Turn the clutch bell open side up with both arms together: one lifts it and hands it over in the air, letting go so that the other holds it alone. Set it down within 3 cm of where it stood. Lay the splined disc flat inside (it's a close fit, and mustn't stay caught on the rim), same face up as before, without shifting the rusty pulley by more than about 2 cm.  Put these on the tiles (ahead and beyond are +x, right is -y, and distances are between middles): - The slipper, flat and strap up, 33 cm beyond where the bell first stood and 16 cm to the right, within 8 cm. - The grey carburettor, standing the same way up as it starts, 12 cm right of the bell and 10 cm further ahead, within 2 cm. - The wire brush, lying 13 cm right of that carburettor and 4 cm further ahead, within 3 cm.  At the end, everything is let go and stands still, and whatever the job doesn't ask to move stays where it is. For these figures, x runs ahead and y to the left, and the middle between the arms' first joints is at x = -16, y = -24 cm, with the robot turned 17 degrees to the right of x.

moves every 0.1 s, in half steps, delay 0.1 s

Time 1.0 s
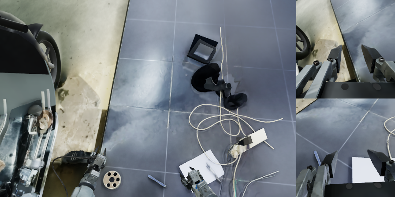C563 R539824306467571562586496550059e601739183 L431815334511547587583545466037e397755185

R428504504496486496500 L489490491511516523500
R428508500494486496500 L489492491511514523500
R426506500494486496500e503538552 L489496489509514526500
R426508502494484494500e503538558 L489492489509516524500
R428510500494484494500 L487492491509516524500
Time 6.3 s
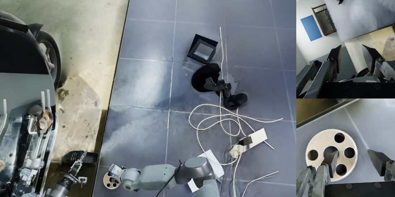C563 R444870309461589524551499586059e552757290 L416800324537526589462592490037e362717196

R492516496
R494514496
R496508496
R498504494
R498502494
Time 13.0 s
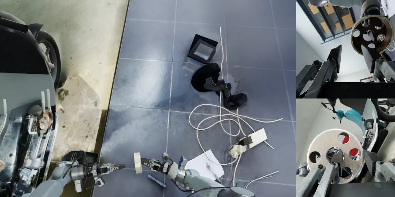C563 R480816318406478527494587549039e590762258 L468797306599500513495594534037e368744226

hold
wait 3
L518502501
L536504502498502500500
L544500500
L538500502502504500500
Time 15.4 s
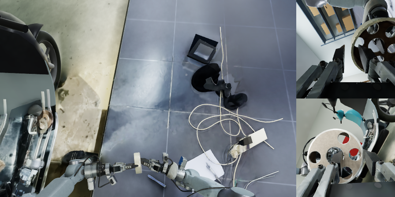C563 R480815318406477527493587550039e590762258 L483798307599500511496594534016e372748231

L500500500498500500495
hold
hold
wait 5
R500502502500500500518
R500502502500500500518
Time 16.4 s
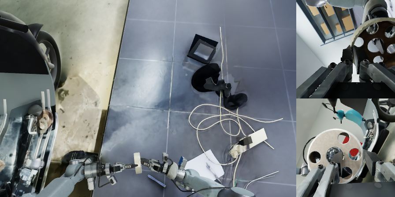C563 R480815318406477527493587550039e590762258 L483798307599501511496594533005e372748231

R500502502500500498516
R500502500500500498505
hold
hold
hold
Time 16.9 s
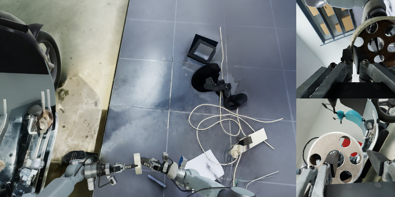C563 R480815318406477527493587550055e591761258 L483798306599501511496594533005e371748231

R522502501
R546504504
R562514505 L492516502495496510496
R562520503 L484532501489490521496
R548524497502500492500 L478540497485488527496
R536528494503498482500 L482540493483488527496e471458488
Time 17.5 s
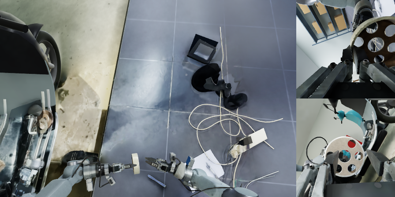C563 R493818318406479526495586550055e595759258 L480805308597515517481595526005e368744229

R522522491505494474500 L482538495483486527496e472458494
R512512493506492472500e546462494 L482542493482488529496
R508508492508492470500e546462492 L483542491482488529496
R508508494508494470500 L482540495483488527496
R507512488508492472500 L482540495483488527496
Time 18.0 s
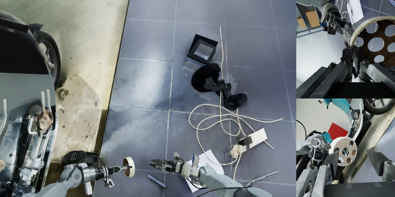C563 R498825316402506520516582556055e605750257 L473817308587543524454589506005e363736227

R505516484508490472500 L480542495484488529496
R507522482506490470500 L480540495484488529496e492488508
R507522484506492470500 L480540497484486529496e497494512
R507522482508492470500 L480540497484488529496
R507522480508492470500 L484540497481488527496
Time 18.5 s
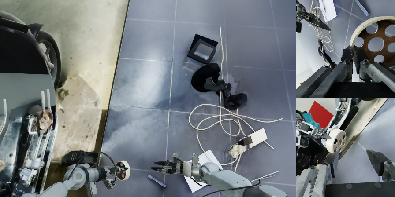C563 R501832312407533514534570563055e612741257 L466829307567570525432571485005e363735228

R507522482506492470500 L484540499483488527496
R505522482506490470500 L482542499484488529496
R507522482508490470500e512486493 L480542497484486529496
R507522482508492470500e510490491 L482540499483486527496
R507522482506494472500 L480542499482488529496
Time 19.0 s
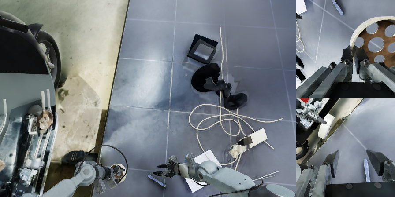C563 R504840308418557511547554570055e616735258 L461839307546587521420550467005e367742231

R505522482506492472500 L476546501484488529496
R507522484508492470500 L476544501484486529496
R507522482508492470500 L474546497482486531496
R507522480506490470500 L482538501482488531496
R505524482506490470500 L482534501482486531496
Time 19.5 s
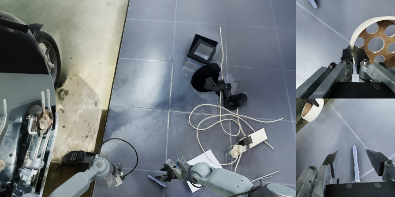C563 R508848304440579511555532577055e616734259 L455851307515599508415517449005e379755240

R503522484508492470500 L484534501485488525496
R503524480508492470500 L480540499487490523496
R501522480507492474500 L478550499493496514496e518506531
R501518484505492478500 L484550499e503496522
R503514486505494482500 L478546495
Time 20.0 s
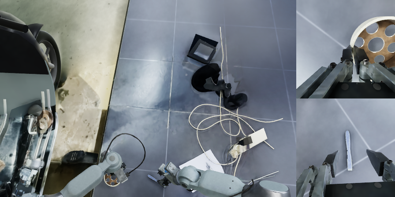C563 R510854301461591513556513582055e612737262 L453860308502600501418502443005e388761248

R500508492503496490500e488496529 L484528495
R499508490500498492500e488492533 L492522494
R504506496501496490500 L494524494
R502506494502496492500 L492526492e501498512
R500506494502498494500 L492522492e499496514
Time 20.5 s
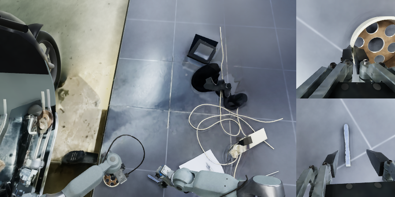C563 R511857299470594514554505584055e609738268 L452867308502600501418502443005e389761249

R500506496502500494500e488488533 L490516497
R500506492500498494500e486484541 L490516499
R502504498502496494500 L494518496
R502504498502498494500 L494516496
R502504494e491492521 L494510496
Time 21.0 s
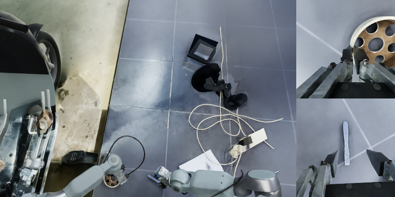C563 R512858299476596515553500585055e606737273 L451871308501600501418501443005e389761250

R498502494e495490518 L494506496
L494504496
L494502496
L494502496
L494502496
L496502496
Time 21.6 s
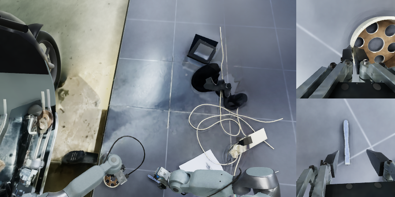C563 R512858298476596515553500585055e605736275 L451871308501600500418501443005e389762250

L496502496
hold
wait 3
L500504500
L500510500
L502512500
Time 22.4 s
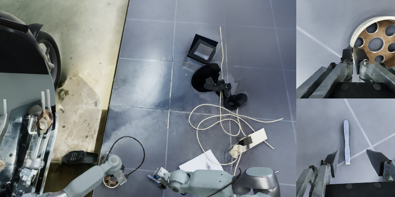C563 R512858298476596515553500585055e605736275 L450872307500600500418500443005e389762250

L504512500
L500500500
L500500500
hold
hold
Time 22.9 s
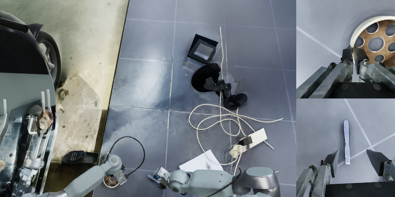C563 R512858298476596515553500585055e605736275 L450873307500600500418500443005e390762251

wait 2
L502498500500500500540
L502498500500500500540
L502478500500500500540
L502460500500500500540
L483434515504494500540
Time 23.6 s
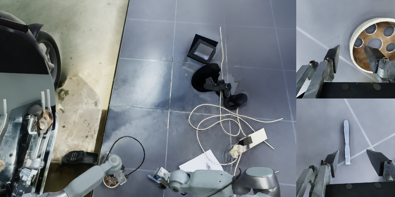C563 R512858298476596515553500585055e605736275 L450869307500600499418500443056e387760250

L465418524504490500540
L444418537506484500530
L432422548510478499517e444446501
L420426548510476501507e444442501
L421424550508476502500
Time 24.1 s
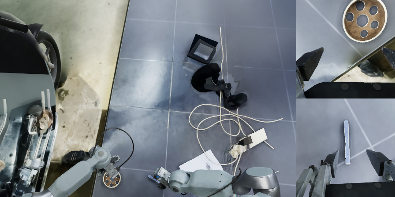C563 R512858298476596515553500585055e605736275 L435850316500600505428503430101e377751249

L430434544506478500500
L434442542508480502500
L440452533506484502500
L444460531506486500500e470456504
L442464533506486502500e472456506
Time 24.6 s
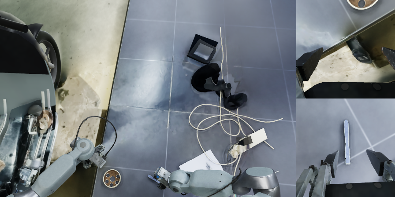C563 R512858298476596515553500585055e605736275 L420837324499600509441507420101e369742248

L440468533504486502500
L442474533504486500500
L436474536504484502500
L436478536504480502500
L436482536506476502500
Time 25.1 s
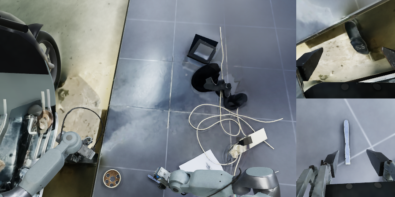C563 R512858298476596515553500585055e605736275 L405830334497599513454510412101e364734248

L432486536508476502500e488474501
L434488534508476502500e488476503
L430492534506476502500
L436496534506478502500
L430496536506478502500
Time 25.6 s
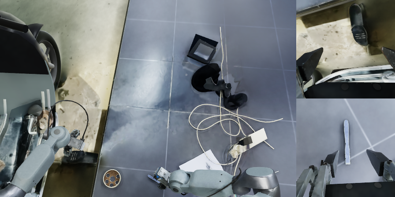C563 R512858298476596515553500585055e605736275 L390827342494598518471515405101e363731248

L434500534506478500500
L434502536506478502500
L434502534504478502500
L434502536506478500500
L432502536506478500500
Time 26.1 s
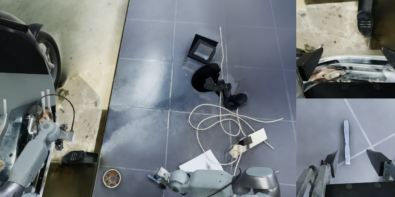C563 R512858298476596515553500585055e605736275 L372827352489597522492521403101e364732251

L434504534504478502500
L434502536506478502500
L432502536506480502500
L430502534506478500500
L434502534506478500500
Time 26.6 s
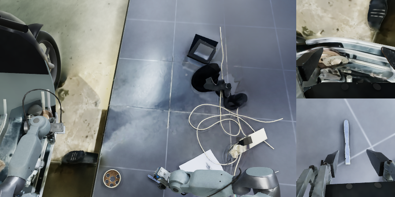C563 R512858298476596515553500585055e605736275 L358828360485596524508526404101e366734255

L432502532504478502500
L457500518502488502500
L463500516504488500500
L459502520504486500500
L459502520502486500500
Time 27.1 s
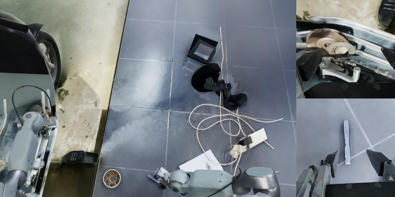C563 R512858298476596515553500585056e605736275 L346829367481595526521529407101e370735261

L475500511502494502500
L478498509502494502500
L476500507502494500500
L476500509502494500500
L480500507500494500500
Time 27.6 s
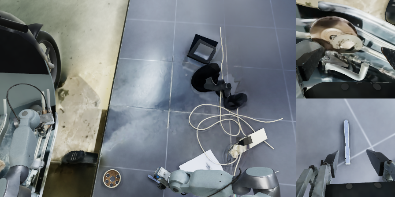C563 R512858298476596515553500585056e605736275 L339829371479594526528531409101e372736265

L486500509500494500500
L484500507
L484500505500496502500
L484500505502496502500
L490500503
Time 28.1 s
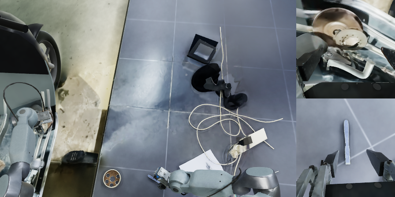C563 R512858298476596515553500585056e605736275 L336829373478594526531532411101e374736268

L494500498
hold
hold
hold
R494514498500500500473 L492522496
R488528499500502500473 L483544491504500502500
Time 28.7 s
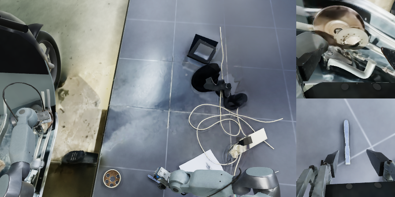C563 R511859298476596515553500585051e605737276 L335830373478594527532533411101e374736269

R490540497500502500481 L484560495
R494542496500502498495e471508528 L486560499
R498532496e474498533 L492540504
R500528504 L486528503
R500530508 L488526505
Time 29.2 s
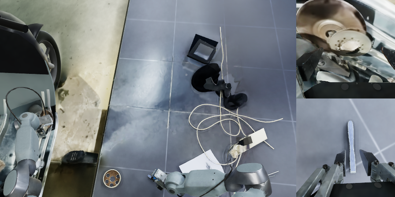C563 R508867298476596516554500584029e598740281 L332842374478593529531535412101e380739274

R498530502 L492524504
R500520498e483498519 L492514498
R502518498e483492523 L494508496
R502516506 L496506498
R502516506 L500506502
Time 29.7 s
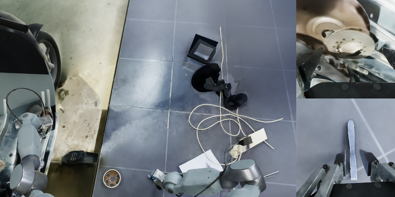C563 R507871298476596516554500584029e594741284 L330846374478593528532534412101e384739279

R500516502 L498506502
R500518498 L498506502
R500518496e485498515 L498504500
R502512498e489496515
R504504504
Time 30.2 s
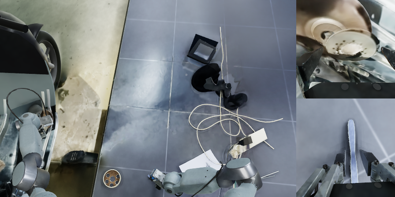C563 R506875299476596515554500584029e592742285 L330847375478593528532534412101e386738281

R506502504
R504502502
R504502502
R504502502
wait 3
R502500500500500500494 L500500500500500500494
R500500500500500500494 L500500500500500500494
R500500498500500500488 L500500500500500500488
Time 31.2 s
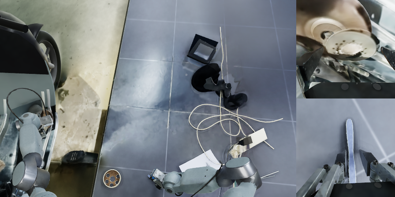C563 R506875299477596516554499584025e591741286 L330847375477593528532534412099e386738281

R500500498500500502488 L500500500500500500488
R498500498500500502489 L500502498500500500488
R500500498498500500492 L500506496498500500488
R500500498498500500493 L500506496498500500494
R498500500500500500494 L500506496500500500494
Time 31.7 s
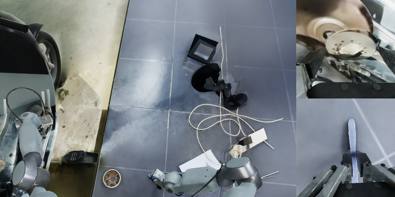C563 R506875299476596515554500584010e592741286 L330846375478593528532534411091e386738282

R498500502500500500495 L500506496500500500494
R498500500500500500495 L502506496500500500504
R500500500500500500504 L500506496
L500506496
L500506496
